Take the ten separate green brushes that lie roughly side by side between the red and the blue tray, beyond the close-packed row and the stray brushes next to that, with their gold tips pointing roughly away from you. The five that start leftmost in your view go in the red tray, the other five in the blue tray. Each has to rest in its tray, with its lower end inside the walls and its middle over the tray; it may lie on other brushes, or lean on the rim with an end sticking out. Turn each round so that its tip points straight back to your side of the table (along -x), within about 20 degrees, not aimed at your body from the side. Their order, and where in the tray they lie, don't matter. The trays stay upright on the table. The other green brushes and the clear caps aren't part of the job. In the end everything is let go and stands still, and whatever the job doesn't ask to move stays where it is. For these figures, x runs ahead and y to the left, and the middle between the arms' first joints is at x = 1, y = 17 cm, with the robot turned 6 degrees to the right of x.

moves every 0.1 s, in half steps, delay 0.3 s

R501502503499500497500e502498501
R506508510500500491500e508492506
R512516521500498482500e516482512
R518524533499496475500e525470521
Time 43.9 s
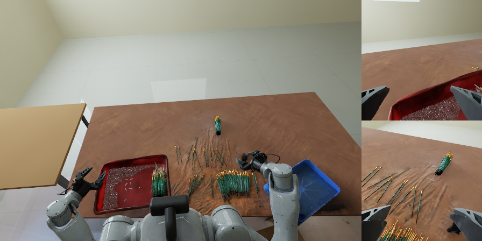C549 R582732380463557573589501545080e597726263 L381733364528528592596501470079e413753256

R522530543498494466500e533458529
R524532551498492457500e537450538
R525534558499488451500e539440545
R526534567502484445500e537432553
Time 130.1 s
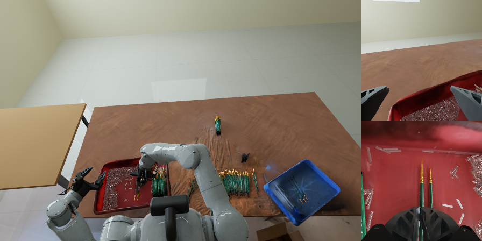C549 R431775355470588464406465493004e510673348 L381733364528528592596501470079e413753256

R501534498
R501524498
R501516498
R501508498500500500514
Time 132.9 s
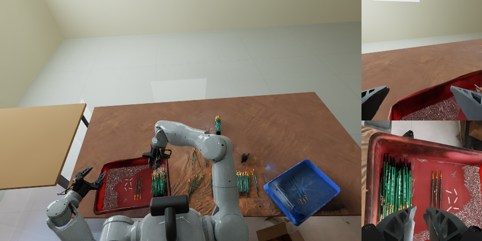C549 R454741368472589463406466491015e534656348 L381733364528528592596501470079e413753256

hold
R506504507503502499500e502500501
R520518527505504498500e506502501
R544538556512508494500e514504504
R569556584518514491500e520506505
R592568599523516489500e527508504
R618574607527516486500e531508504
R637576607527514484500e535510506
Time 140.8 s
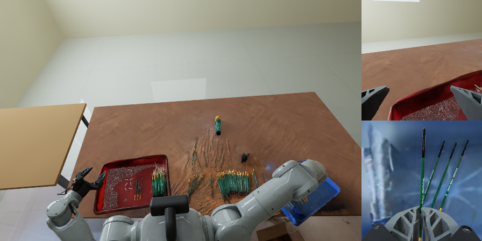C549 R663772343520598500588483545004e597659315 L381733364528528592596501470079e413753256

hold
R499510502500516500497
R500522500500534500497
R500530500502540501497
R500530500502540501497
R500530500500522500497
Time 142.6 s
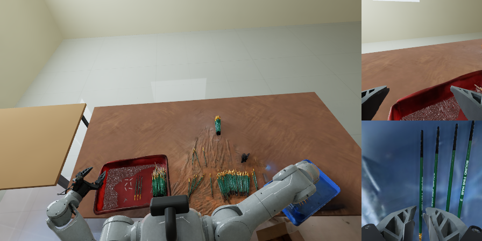C549 R663784344519598495597482518015e600668316 L381733364528528592596501470079e413753256

R500444500
R493428510
R483426512
R468426516
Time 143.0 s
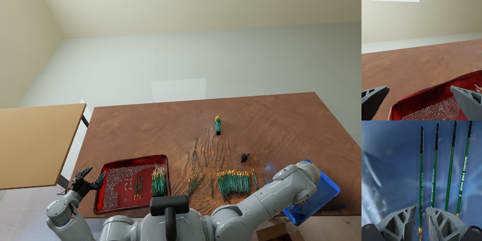C549 R663779343519598494597483518015e599665316 L381733364528528592596501470079e413753256

R459426521
R449428524
R443428526
R441428527
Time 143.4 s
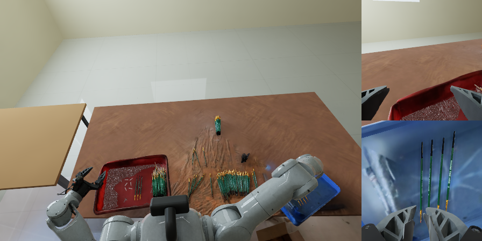C549 R658765346519598494597482518015e593654315 L381733364528528592596501470079e413753256

R441426527
R442428525
R441428527
R465456519
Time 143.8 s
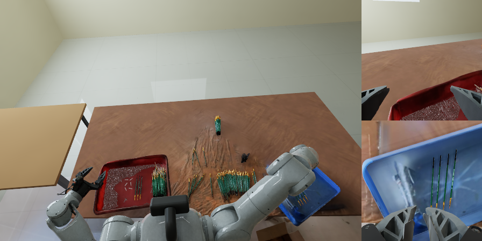C549 R646751350519598494597482518015e585642315 L381733364528528592596501470079e413753256

R487482509
hold
hold
hold
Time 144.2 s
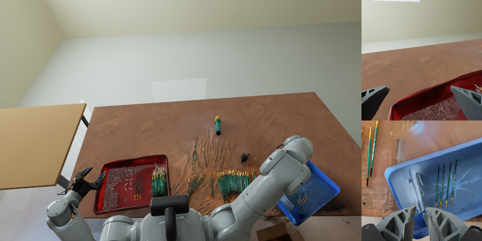C549 R639742354519598495597482518015e578636313 L381733364528528592596501470079e413753256

hold
R497502507e499502502
R488506530504496500500e498504508
R477514562510492498500e494506517
R462522590515488496500e492510527
R442528614520486496500e488512534
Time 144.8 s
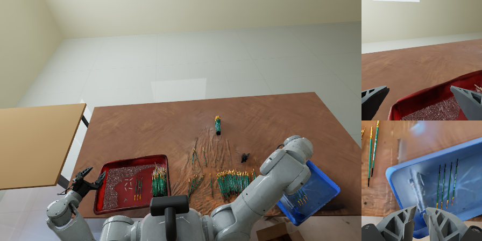C549 R638742356519598496597482518015e578636315 L381733364528528592596501470079e413753256

R421536629521484497500e486516540
R401542639522484500500e485522546
R380548642525486503500e483526550
R359550639526488506500e481530551
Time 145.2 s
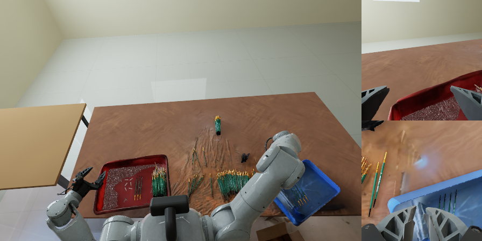C549 R628747378522597512594476523015e576638320 L381733364528528592596501470079e413753256

R343554627525492508500e480534552
R328556611523496511500e480538552
R318558591520502514500e478542551
R314558567515506516500e479546550
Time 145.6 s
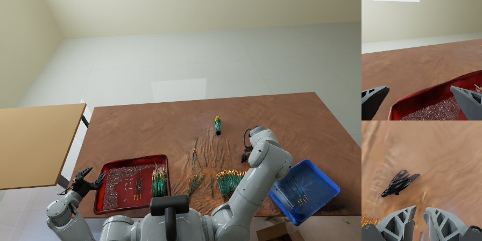C549 R603755406519593532593473524015e572644329 L381733364528528592596501470079e413753256

R312558542509508518500e478548547
R321556519504512520500e479550543
R329554497498516519500e479550539
R340550477494518517500e481550535
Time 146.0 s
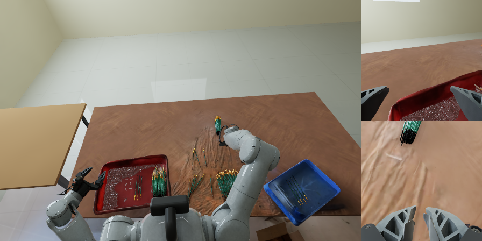C549 R567765422512590543597480515015e568652339 L381733364528528592596501470079e413753256

R353542464490516517500e482548529
R370536452486516516500e484544525
R389528450485514513500e486540520
R405524448484512510500e490536517
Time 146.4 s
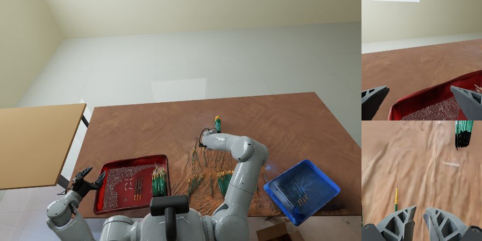C549 R534775418506592538600493500015e564662346 L381733364528528592596501470079e413753256

R425516453487510509500e491530514
R445512463489508508500e494522508
R469506477494504504500e496514505
R486504491e496508503
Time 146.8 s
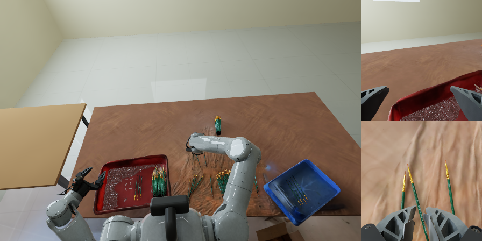C549 R518778409503596529600499492015e562667349 L381733364528528592596501470079e413753256

R495502497
hold
hold
hold
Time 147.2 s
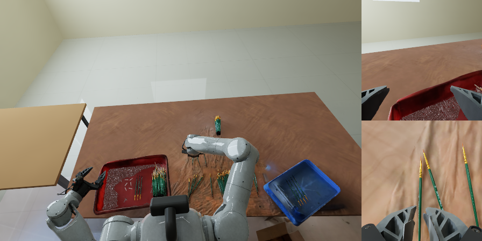C549 R514779406502596526600500491015e561670350 L381733364528528592596501470079e413753256

R498510504
R499518511
R499522511
R500522509e504530506
R500522504498498499500e506530505
R499524502
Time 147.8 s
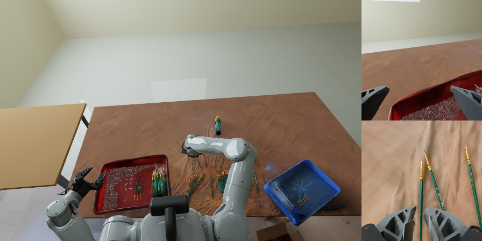C549 R514781408502596526600500490015e561672350 L381733364528528592596501470079e413753256

R502520501
R500516500
R500510500
R502508501
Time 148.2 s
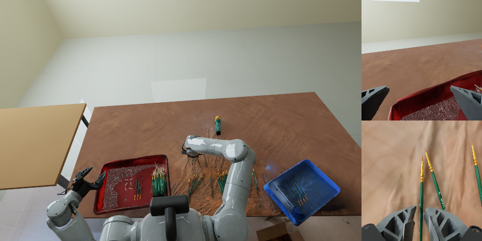C549 R514785408502597526600500491015e561676351 L381733364528528592596501470079e413753256

R502506501
R502508501
R503508499500500500485
R502508496500500500485
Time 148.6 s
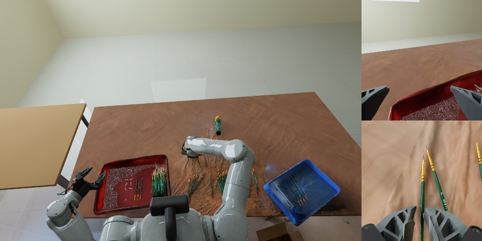C549 R514786409502597526600500491015e561677352 L381733364528528592596501470079e413753256

R504506495498500499494
R504506495
R506506496
R504508495
